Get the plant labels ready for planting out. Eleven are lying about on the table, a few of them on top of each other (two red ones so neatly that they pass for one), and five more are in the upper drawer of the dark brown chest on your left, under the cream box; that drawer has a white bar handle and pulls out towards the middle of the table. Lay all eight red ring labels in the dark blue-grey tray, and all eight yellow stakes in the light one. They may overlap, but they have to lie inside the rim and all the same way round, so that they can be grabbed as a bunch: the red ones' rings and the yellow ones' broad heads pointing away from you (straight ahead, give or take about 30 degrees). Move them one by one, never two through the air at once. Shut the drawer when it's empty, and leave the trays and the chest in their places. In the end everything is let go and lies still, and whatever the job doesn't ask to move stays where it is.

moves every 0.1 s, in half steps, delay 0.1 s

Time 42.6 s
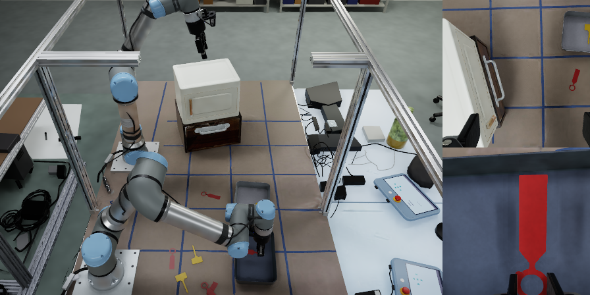C543 R538865465500600501509499600028 L478706625526597500498500400087

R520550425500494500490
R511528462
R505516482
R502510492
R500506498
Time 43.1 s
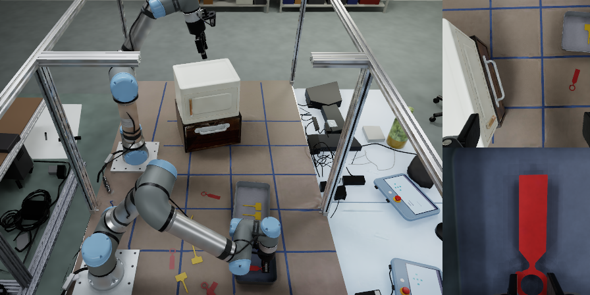C543 R542872454501600501506499600028 L478706625526597500498500400087

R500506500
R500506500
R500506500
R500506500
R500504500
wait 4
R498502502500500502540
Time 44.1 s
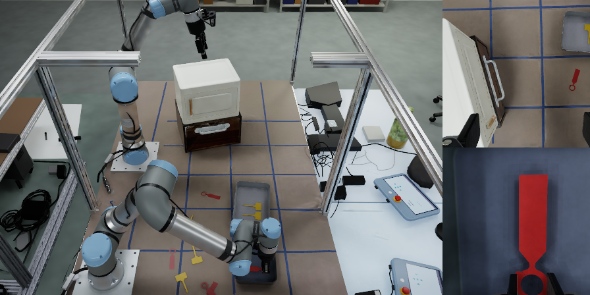C543 R542872453501600501506499600028 L478706625526597500498500400087

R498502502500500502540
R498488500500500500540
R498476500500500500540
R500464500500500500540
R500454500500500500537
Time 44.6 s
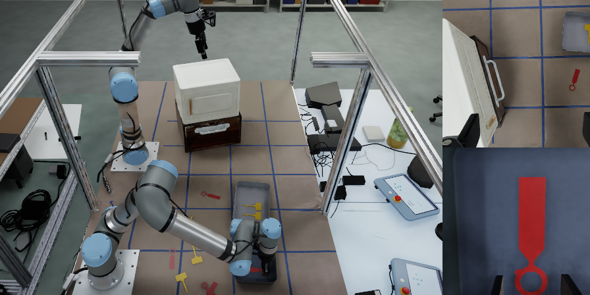C543 R541872453500600501506499600058 L478706625526597500498500400087

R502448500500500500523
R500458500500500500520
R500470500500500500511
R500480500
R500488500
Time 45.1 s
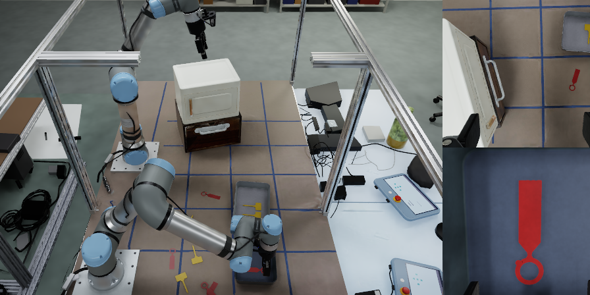C543 R541866453500600501506499600088 L478706625526597500498500400087

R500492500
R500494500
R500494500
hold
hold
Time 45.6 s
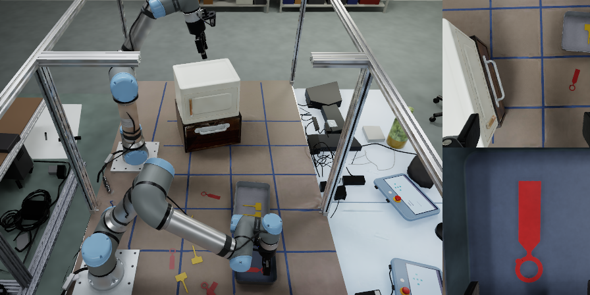C543 R541865453500600501506499600088 L478706625526597500498500400087

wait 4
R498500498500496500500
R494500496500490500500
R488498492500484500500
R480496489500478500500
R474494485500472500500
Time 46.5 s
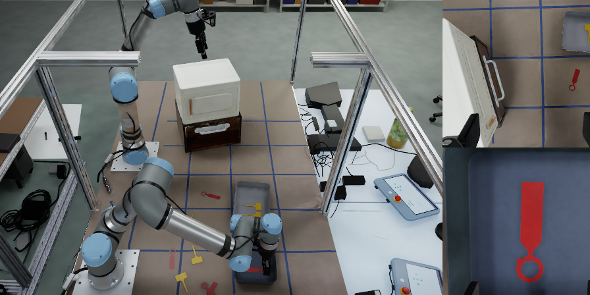C543 R541865453500600501502499600088 L478706625526597500498500400087

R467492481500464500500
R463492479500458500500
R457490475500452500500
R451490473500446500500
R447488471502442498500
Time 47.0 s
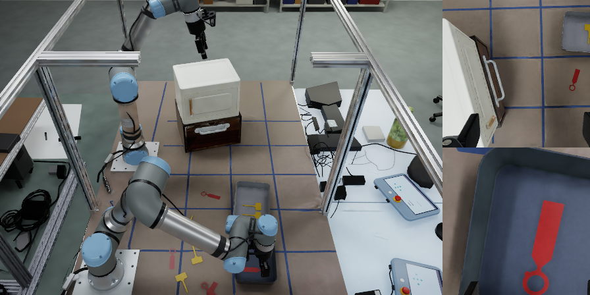C543 R536863450500600501483499599088 L478706625526597500498500400087

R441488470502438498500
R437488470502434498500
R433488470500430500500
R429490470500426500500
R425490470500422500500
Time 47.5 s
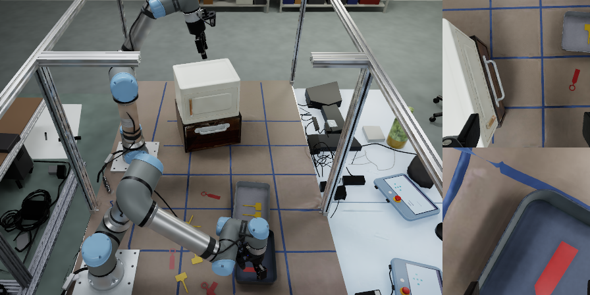C543 R528861445500600502452499588088 L478706625526597500498500400087

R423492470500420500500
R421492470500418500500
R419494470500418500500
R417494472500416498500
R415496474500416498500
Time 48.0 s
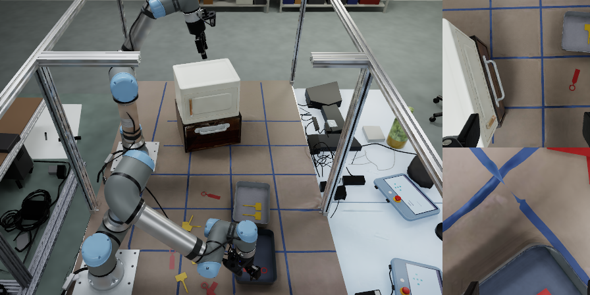C543 R516860441499600501421499561088 L478706625526597500498500400087

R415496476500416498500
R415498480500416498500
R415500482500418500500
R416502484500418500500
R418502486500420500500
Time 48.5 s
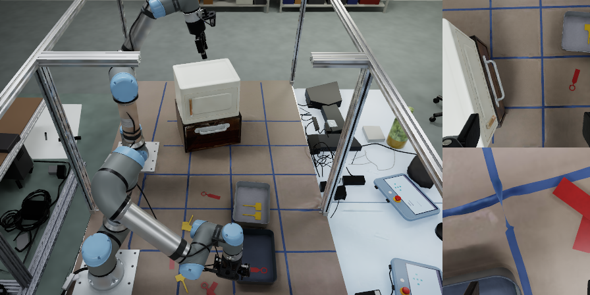C543 R504859437500600501402500522088 L478706625526597500498500400087

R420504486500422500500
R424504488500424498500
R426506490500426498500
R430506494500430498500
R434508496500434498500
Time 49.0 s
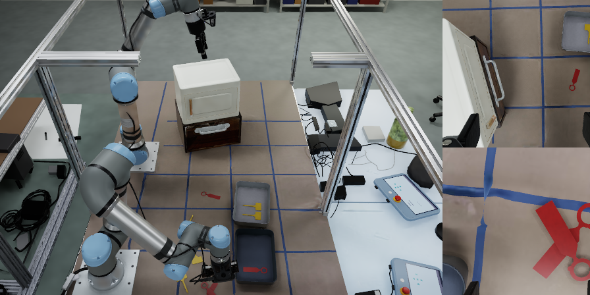C543 R492859435500600501402500481088 L478706625526597500498500400087

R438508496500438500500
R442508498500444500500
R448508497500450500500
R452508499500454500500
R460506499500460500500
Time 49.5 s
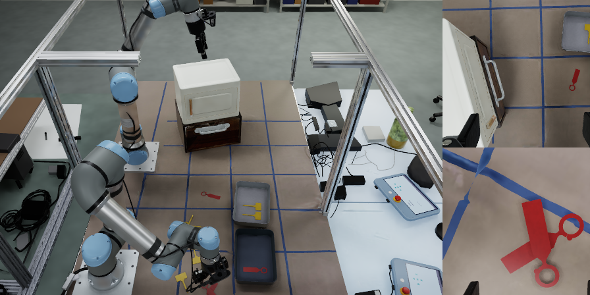C543 R483860435500600501413500452088 L478706625526597500498500400087

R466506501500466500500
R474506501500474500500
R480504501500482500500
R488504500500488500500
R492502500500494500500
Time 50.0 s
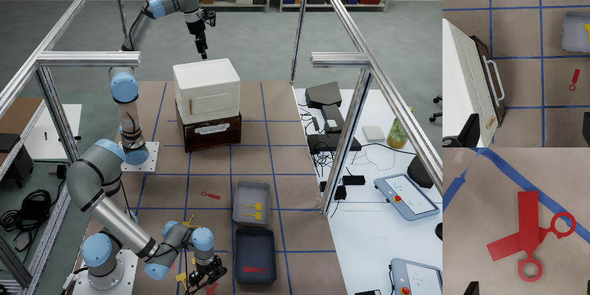C543 R478861434500600501422500438088 L478706625526597500498500400087

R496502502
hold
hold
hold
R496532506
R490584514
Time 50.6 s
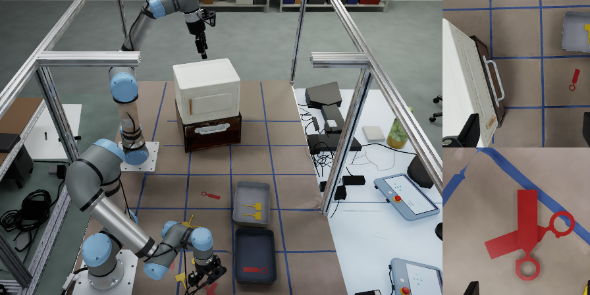C543 R478861435500600501423500436088 L478706625526597500498500400087

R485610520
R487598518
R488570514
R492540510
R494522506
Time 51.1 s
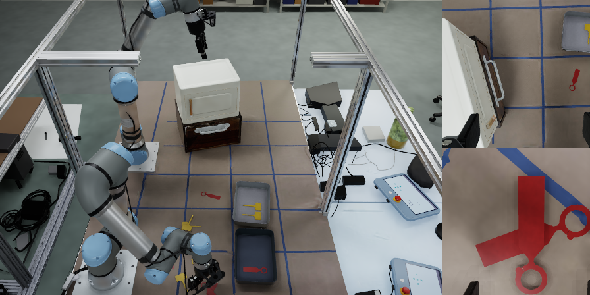C543 R476873437500600501423501436088 L478706625526597500498500400087

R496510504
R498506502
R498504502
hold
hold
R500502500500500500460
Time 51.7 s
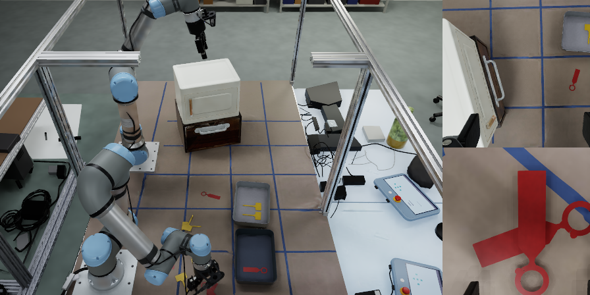C543 R476875437500600501423501436088 L478706625526597500498500400087

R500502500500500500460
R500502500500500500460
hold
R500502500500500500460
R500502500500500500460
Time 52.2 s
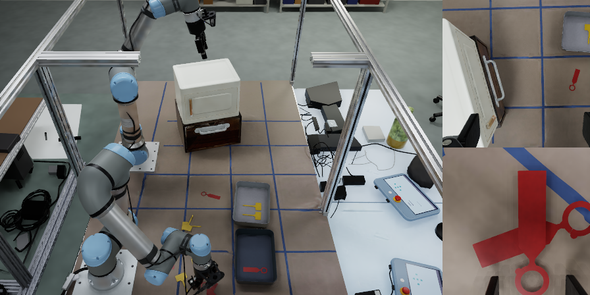C543 R476875437500600501423501436053 L478706625526597500498500400087

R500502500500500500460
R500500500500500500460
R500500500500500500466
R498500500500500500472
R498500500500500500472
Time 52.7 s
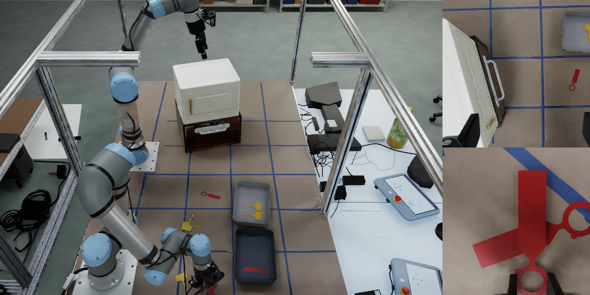C543 R476875437500600501423501436028 L478706625526597500498500400087

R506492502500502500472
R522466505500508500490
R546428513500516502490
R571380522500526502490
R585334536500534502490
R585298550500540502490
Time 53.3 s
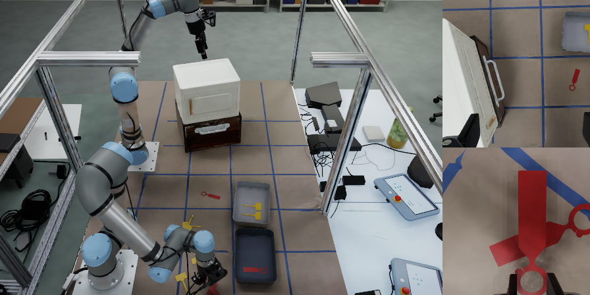C543 R480868438500600501419500441028 L478706625526597500498500400087

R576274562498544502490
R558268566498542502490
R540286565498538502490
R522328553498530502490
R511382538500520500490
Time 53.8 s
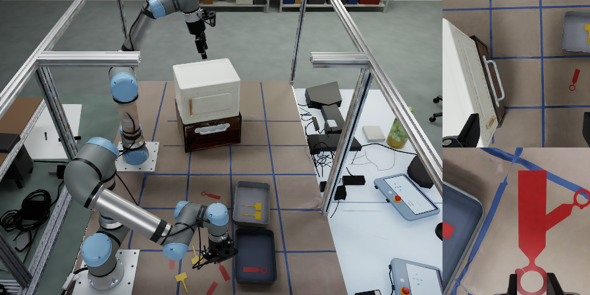C543 R491837447498600501409499459028 L478706625526597500498500400087

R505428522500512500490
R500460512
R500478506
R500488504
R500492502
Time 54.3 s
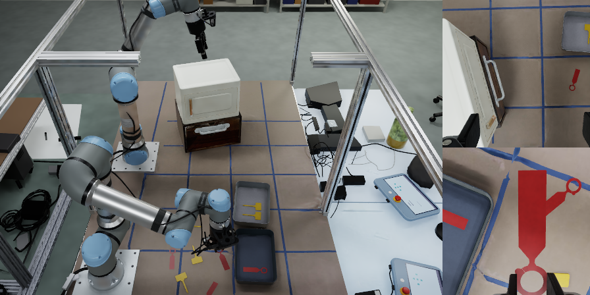C543 R492827450498600501406498465028 L478706625526597500498500400087

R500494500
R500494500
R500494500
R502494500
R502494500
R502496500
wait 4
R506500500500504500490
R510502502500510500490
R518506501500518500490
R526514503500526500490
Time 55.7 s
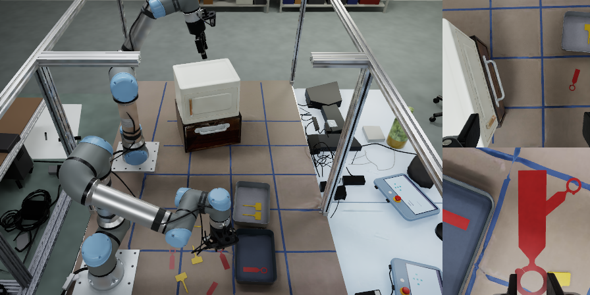C543 R493826450498600501406499467028 L478706625526597500498500400087

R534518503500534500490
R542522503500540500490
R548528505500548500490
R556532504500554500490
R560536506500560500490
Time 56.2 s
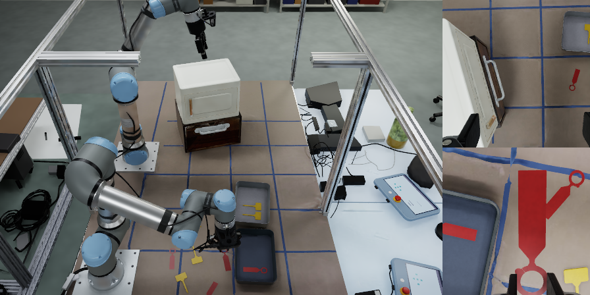C543 R498828451499600501401499485028 L478706625526597500498500400087

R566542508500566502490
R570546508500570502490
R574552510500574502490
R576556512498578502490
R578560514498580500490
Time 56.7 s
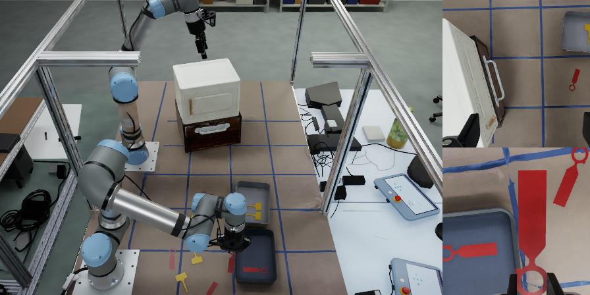C543 R508834452499600502402498519028 L478706625526597500498500400087

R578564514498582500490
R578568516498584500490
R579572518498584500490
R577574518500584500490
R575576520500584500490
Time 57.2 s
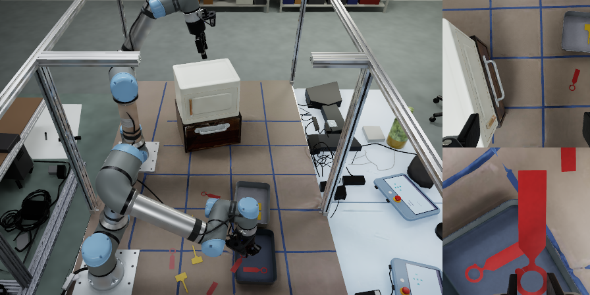C543 R519843454499600501419499558028 L478706625526597500498500400087

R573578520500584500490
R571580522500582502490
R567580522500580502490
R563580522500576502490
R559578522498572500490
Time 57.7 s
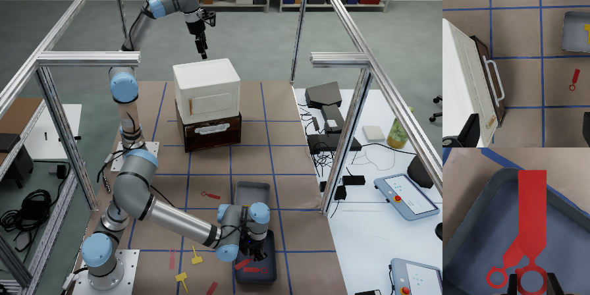C543 R530855457500600501451499587028 L478706625526597500498500400087

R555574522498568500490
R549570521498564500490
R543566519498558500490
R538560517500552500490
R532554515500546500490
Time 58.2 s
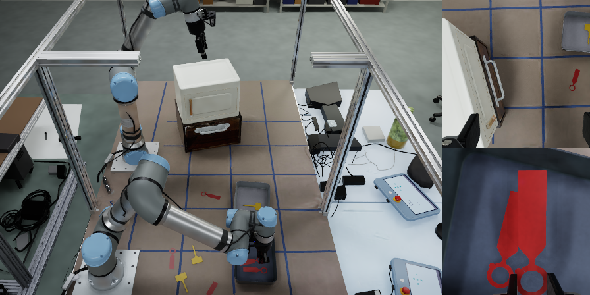C543 R538865461500600501484499599028 L478706625526597500498500400087

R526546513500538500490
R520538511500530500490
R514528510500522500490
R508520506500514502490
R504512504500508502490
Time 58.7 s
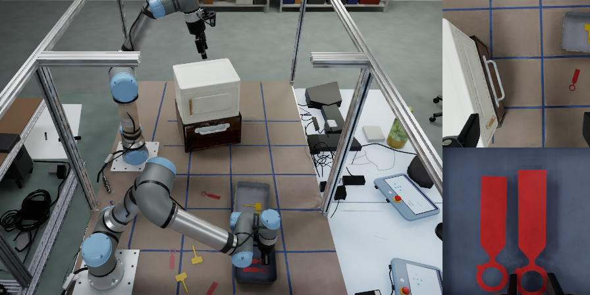C543 R542871462500600501503499600028 L478706625526597500498500400087

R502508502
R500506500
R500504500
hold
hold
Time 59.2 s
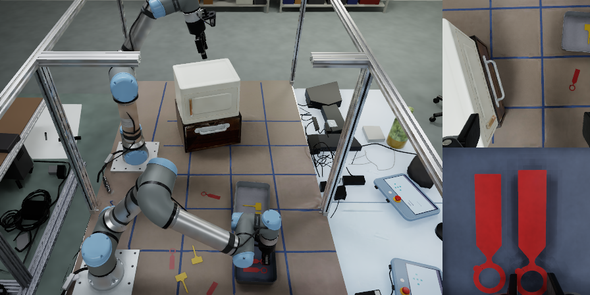C543 R543872463500600501505499600028 L478706625526597500498500400087

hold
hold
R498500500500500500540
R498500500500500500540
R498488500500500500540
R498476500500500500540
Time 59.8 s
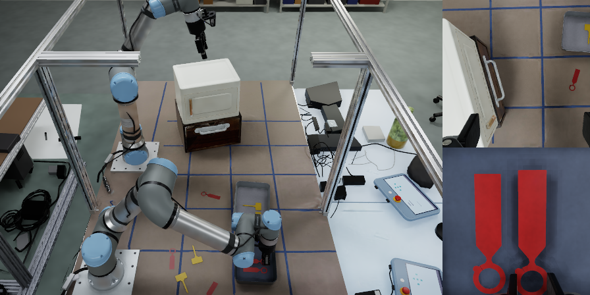C543 R543872463500600501505499600033 L478706625526597500498500400087

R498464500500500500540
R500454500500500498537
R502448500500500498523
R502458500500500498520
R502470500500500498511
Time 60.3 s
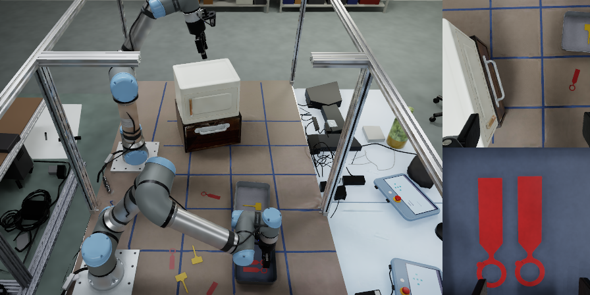C543 R542868463499600501505499600082 L478706625526597500498500400087

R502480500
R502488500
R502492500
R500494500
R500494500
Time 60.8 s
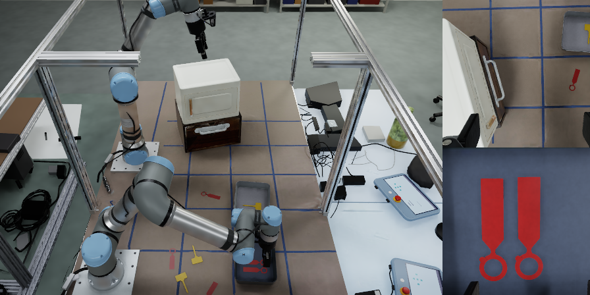C543 R543866463500600501505499600088 L478706625526597500498500400087

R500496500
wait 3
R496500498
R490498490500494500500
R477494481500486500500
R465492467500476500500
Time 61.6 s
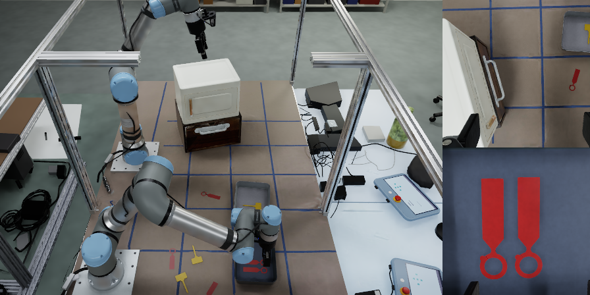C543 R542865462500600501505499600088 L478706625526597500498500400087

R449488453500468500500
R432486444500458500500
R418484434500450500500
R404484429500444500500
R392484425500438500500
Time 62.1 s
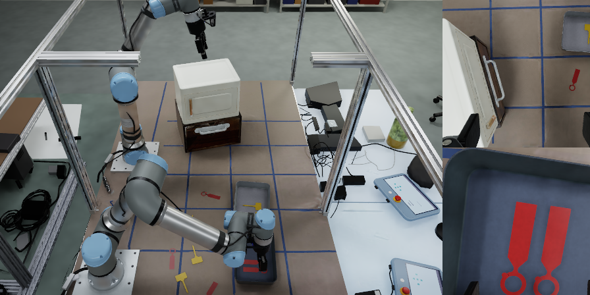C543 R534863456500600501487499599088 L478706625526597500498500400087

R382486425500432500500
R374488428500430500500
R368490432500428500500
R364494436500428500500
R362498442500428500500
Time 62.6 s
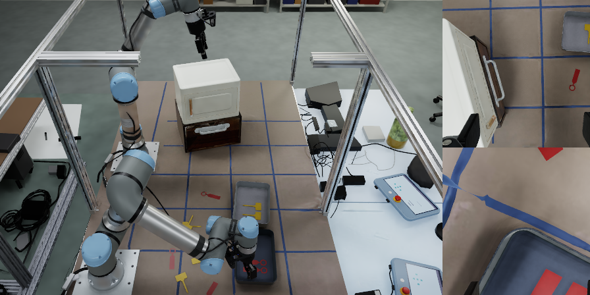C543 R517860445500600501454499589088 L478706625526597500498500400087

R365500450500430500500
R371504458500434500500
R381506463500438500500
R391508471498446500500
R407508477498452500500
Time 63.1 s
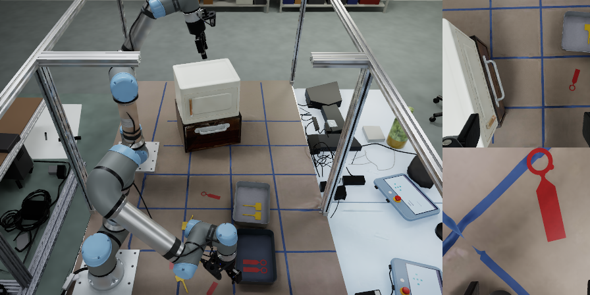C543 R497860438500600501426499567088 L478706625526597500498500400087

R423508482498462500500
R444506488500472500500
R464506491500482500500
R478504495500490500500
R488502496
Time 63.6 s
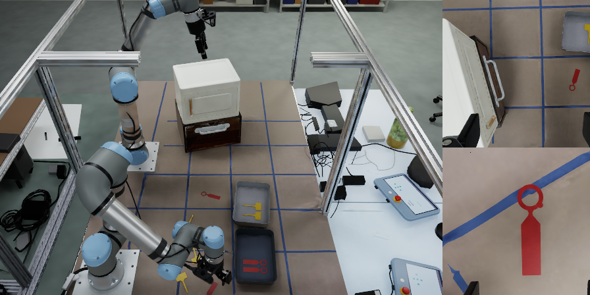C543 R487861435500600500414500552088 L478706625526597500498500400087

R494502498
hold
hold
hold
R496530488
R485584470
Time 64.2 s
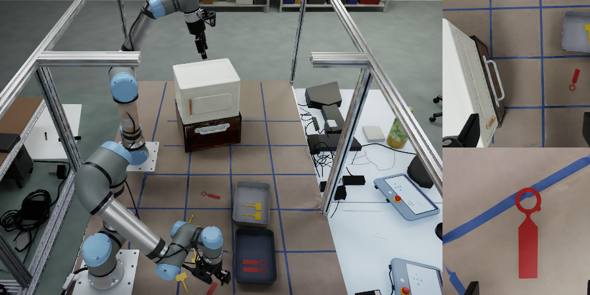C543 R486861435500600500414500550088 L478706625526597500498500400087

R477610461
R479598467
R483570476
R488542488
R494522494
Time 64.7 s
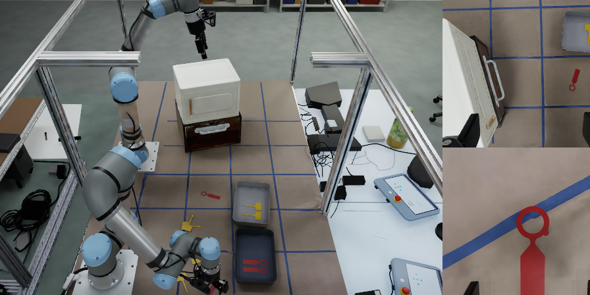C543 R484873431500600500414500550088 L478706625526597500498500400087

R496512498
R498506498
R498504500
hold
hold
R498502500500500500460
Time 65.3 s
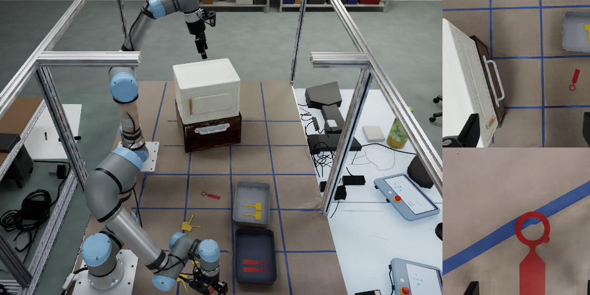C543 R483875430500600500414500550088 L478706625526597500498500400087

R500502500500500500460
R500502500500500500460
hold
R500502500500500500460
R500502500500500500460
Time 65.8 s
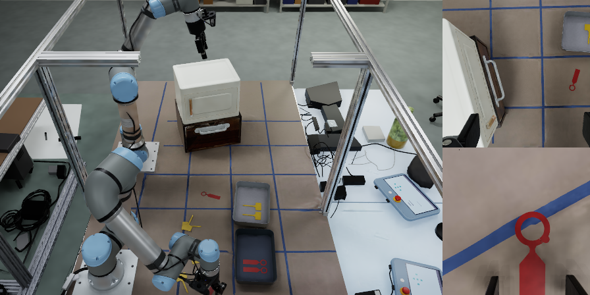C543 R483875430500600500414500550053 L478706625526597500498500400087

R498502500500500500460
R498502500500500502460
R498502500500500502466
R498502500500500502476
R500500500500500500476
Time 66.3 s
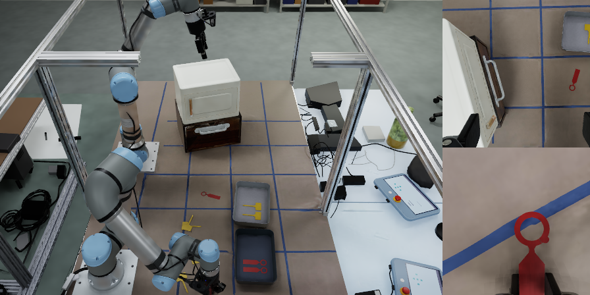C543 R483875430500600500414500550025 L478706625526597500498500400087

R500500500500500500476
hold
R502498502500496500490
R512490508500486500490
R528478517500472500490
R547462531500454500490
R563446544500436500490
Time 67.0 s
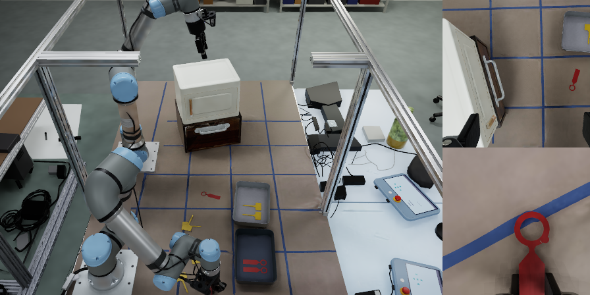C543 R484874431500600500411500546025 L478706625526597500498500400087

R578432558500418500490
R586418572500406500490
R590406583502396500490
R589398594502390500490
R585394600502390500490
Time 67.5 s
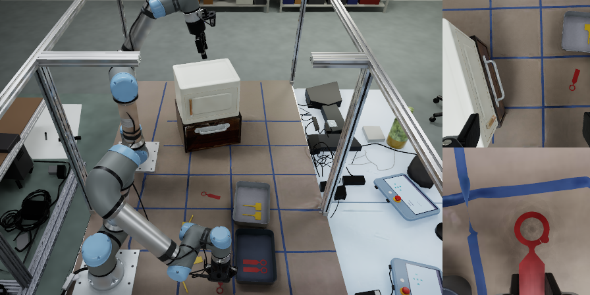C543 R495864439500600501400500506025 L478706625526597500498500400087

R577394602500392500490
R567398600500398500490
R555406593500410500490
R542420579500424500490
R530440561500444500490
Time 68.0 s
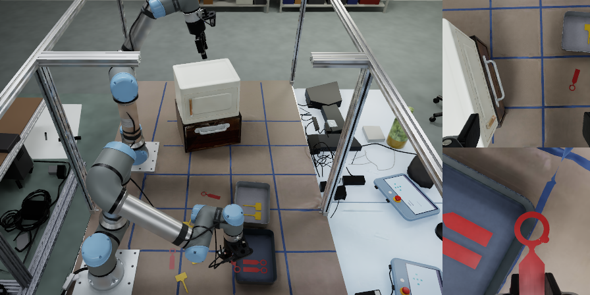C543 R506849454499600501412500453025 L478706625526597500498500400087

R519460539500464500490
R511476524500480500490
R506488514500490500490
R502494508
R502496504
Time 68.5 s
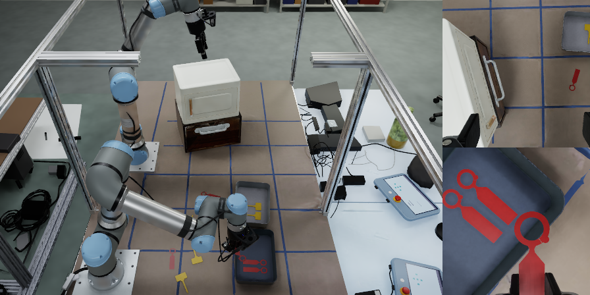C543 R509843460499600501422500438025 L478706625526597500498500400087

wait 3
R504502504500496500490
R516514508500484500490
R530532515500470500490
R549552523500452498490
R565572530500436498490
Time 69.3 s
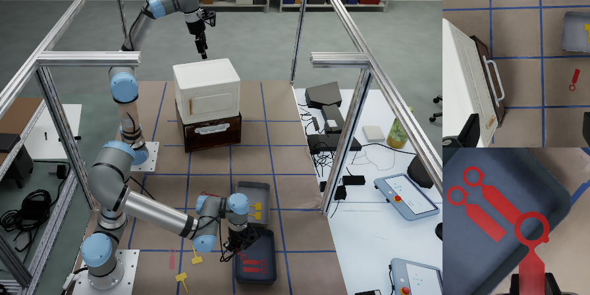C543 R511844461499600501426500433025 L478706625526597500498500400087

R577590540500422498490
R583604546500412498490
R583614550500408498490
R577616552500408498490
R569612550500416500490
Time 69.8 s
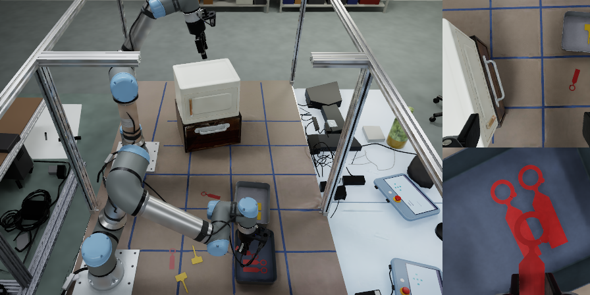C543 R522858466500600500458500409025 L478706625526597500498500400087

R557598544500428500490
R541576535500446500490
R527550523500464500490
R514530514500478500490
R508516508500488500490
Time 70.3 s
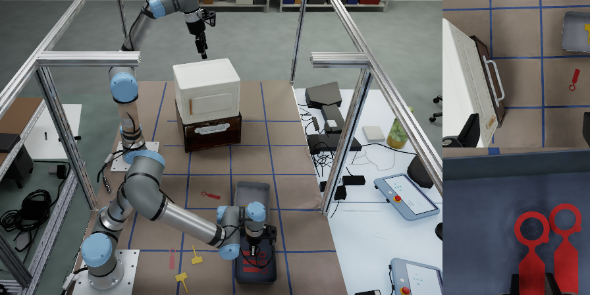C543 R530871472500600500491500400025 L478706625526597500498500400087

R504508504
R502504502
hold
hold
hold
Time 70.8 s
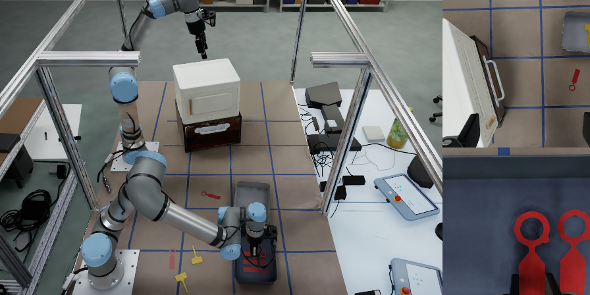C543 R530872473499600500495500400025 L478706625526597500498500400087

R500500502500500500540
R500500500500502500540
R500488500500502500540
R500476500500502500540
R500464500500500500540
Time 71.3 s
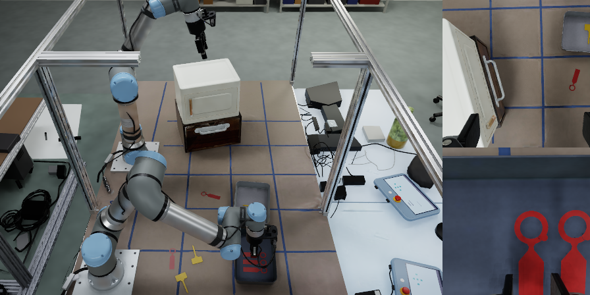C543 R531872473499600500495500400042 L478706625526597500498500400087

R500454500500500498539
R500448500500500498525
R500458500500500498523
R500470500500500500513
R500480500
